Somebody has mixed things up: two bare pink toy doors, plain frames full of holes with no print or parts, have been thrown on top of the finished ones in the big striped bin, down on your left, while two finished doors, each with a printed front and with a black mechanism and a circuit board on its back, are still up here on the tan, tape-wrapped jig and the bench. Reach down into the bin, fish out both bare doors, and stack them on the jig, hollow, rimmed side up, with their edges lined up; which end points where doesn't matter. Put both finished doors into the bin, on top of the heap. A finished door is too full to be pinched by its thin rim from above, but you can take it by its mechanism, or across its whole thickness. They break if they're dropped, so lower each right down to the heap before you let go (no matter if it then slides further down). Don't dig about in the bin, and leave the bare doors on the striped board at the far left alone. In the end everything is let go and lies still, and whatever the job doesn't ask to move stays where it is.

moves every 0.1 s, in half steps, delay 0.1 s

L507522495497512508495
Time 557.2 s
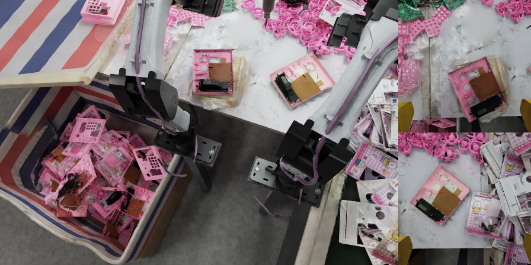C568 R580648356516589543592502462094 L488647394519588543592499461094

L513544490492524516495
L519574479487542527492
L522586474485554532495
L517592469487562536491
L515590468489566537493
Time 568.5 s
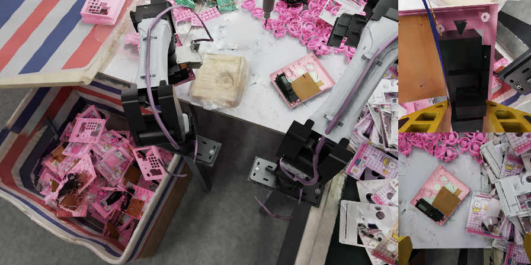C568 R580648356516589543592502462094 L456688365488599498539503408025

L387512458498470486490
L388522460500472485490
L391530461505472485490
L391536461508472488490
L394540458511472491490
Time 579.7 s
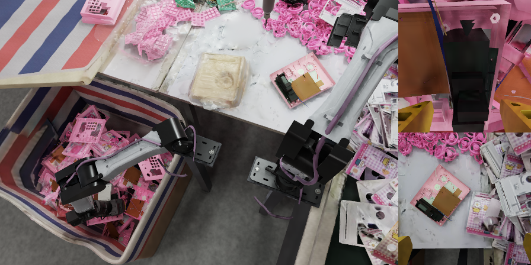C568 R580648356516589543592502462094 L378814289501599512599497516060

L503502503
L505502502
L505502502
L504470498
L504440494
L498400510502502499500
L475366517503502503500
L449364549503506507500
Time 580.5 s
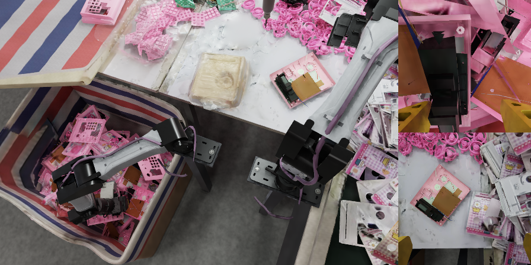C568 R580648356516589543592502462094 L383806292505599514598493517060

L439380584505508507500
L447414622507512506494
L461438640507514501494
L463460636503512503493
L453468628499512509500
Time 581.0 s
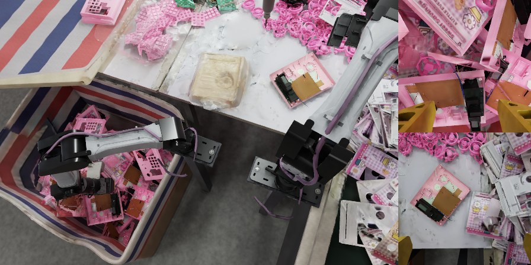C568 R580648356516589543592502462094 L373792314503599516600496505053

L440476622498512516500
L429484622497512523500
L424496620496512528495
L421506622495510530495
L428524619495510530495
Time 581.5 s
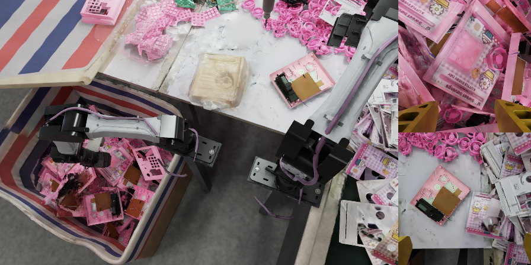C568 R580648356516589543592502462094 L363791341494599515599507493047

L445542614495510526500
L460548603495508524500
L464544595495506524500
L463536583497504523495
L459528573498502522495
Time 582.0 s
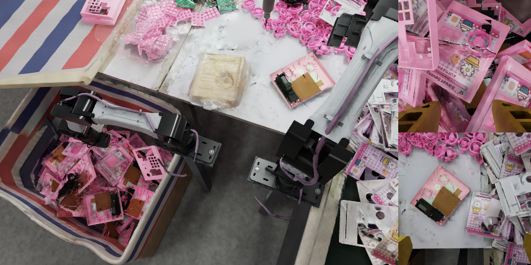C568 R580648356516589543592502462094 L359801365484597516597518483043

L462522559498500522500
L468520548499498518500
L475518534498498516500
L477514527499498513500
L480506515498498510500
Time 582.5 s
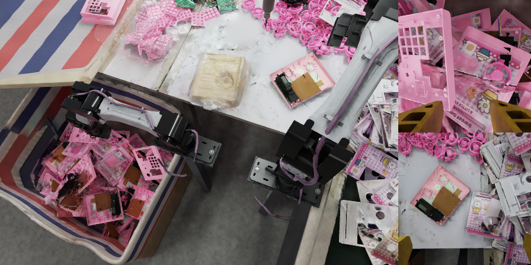C568 R580648356516589543592502462094 L356806375478596518595526481041

L481500506498498510500
L481496501497498508500
L483496501497498508500
L485496500497498508500
L485496500497498508500
L483496501497498508500
L485496500497498508500
L485496500497498508500
L485496500499498507500
L485496500498498505500
L487496499498498505500
L487496499498498505500
L487496501498498505500
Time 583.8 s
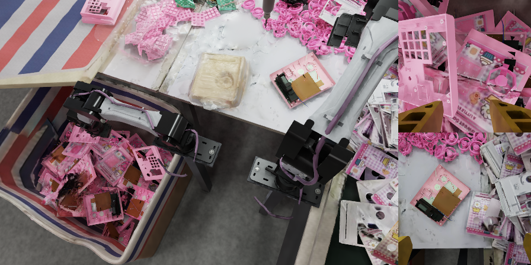C568 R580648356516589543592502462094 L355806376476595518594527482041

L487496501498498505500
L487496499498498505500
L487496499496498506500
L487498501496500506500
L487496501496500506500
L487496501498500505500
L487498499498498505500
L487496501498500505500
L487496501498500505500
L488498498496500506500
L489498500496500506500
L478512509498500510500
L467526520500500515500
L461540525500500515500
L467546525501500513500
L470542517499498509500
L478536509498498505500
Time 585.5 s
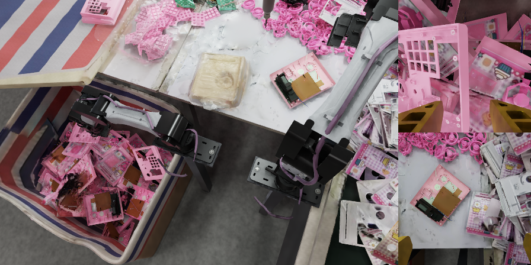C568 R580648356516589543592502462094 L349814381470593521592534482041

L484528504
L488522503
L494512500
L497506499
hold
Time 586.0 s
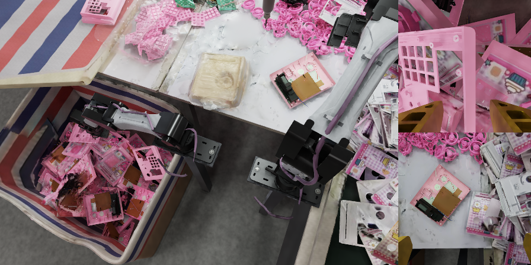C568 R580648356516589543592502462094 L347819381470593521592534482041

L496498500
L492496501495498504500
L492496501495498504500
L492496501495498504500
L489496500496498506500
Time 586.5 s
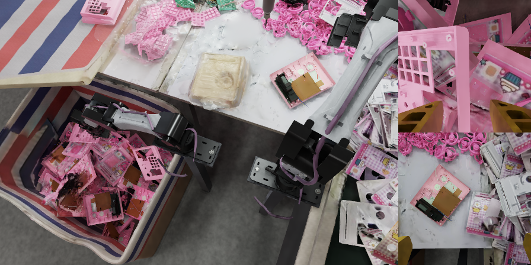C568 R580648356516589543592502462094 L348819381471593520593533482041

L489496500498498505500
L489496500498498505500
L489496500498498505500
L489496500498498505500
L489496500498498505500
L489496500498498505500
L490496502
L493496503
L494498502
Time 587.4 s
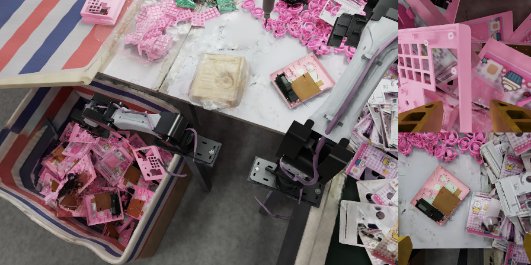C568 R580648356516589543592502462094 L348819381470593519593534482041

L494498502
L494498502
L494498502
L494498502
L496498502
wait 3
L498500501499500503470
L498500501498500501470
L500500500498502501484
hold
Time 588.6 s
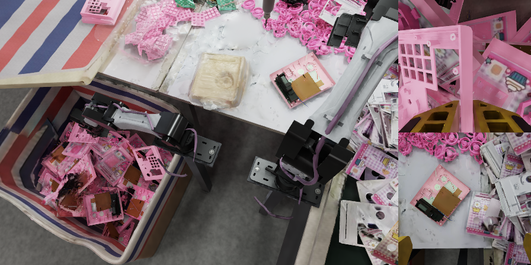C568 R580648356516589543592502462094 L347818381468593519592535482011

hold
hold
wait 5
L500500500500500500489
L500500500500500500489
L500500500500500500495
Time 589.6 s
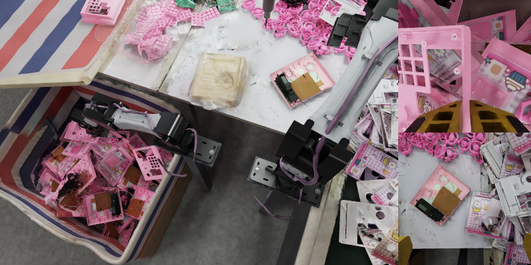C568 R580648356516589543592502462094 L347818381468593518592535482002

hold
hold
hold
L510480494
L521458487
L525426483
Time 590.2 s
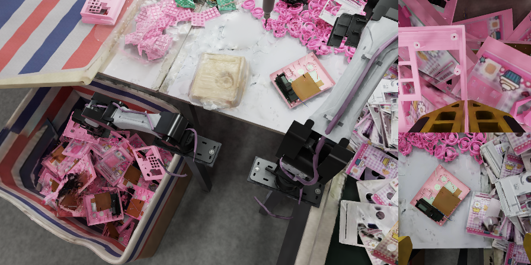C568 R580648356516589543592502462094 L355822378475596516594528481002

L484382498508500514499
L445362514513500525499
L432368519514500529499
L442396517513500525499
L464426508510500518499
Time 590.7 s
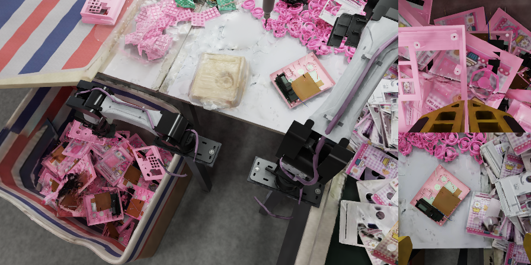C568 R580648356516589543592502462094 L360807376473595516594529480002

L472450505507500512499
L472460505506500508499
L463460509506500510499
L461458510506498510499
L461458510506498510499
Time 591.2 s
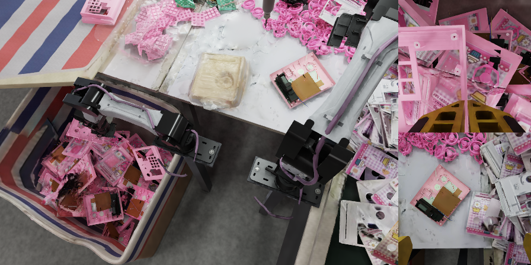C568 R580648356516589543592502462094 L361806375473595516593530480002

L461458510506498510499
L461458510506498510499
L461458510506498510499
L464462508506498510499
L473472507506500508499
L489490505
L504502500
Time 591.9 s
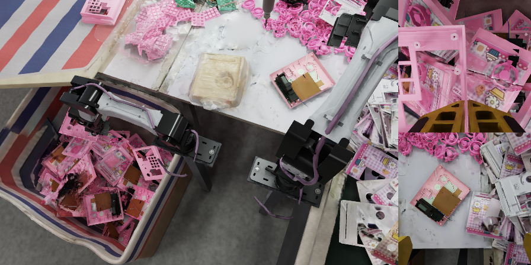C568 R580648356516589543592502462094 L355800376467593518592536482002

L509506501
L509506501
L507506501
L507506501
L507506501
L509506501
L507506501
L507506501
L507506501
L507506501
L507506501
L507506501
L507506501
L498480484500498496499
L488456466498494494499
L477418445496490495499
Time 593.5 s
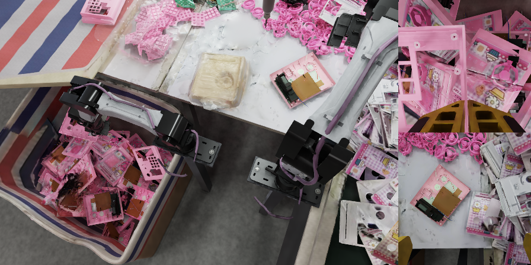C568 R580648356516589543592502462094 L356799374469593518593534482002

L463388433497488497499
L466370429497490497499
L477370429495490493499
L501380428494492490499
L519388431494494485499
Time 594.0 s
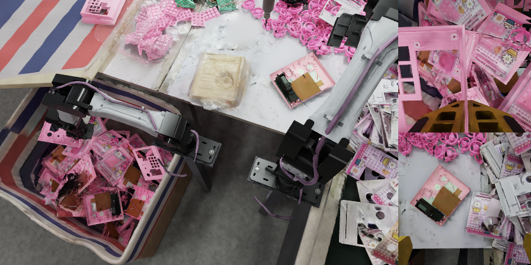C568 R580648356516589543592502462094 L347773360466593514593535491002

L537390433493496483499
L543386437493496483499
L552382444494498485499
L557378450495500487499
L567380459495502487499
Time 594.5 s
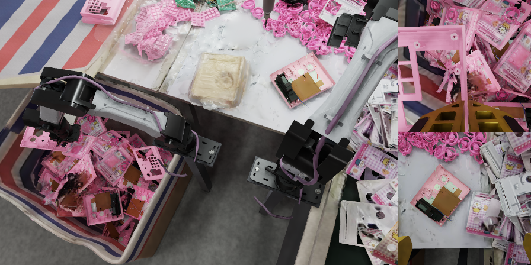C568 R580648356516589543592502462094 L352748348469595510595531494002

L577384466496504484499
L587388481496508484499
L598392490496510484499
L608398505496514484499
L613404516496518484499
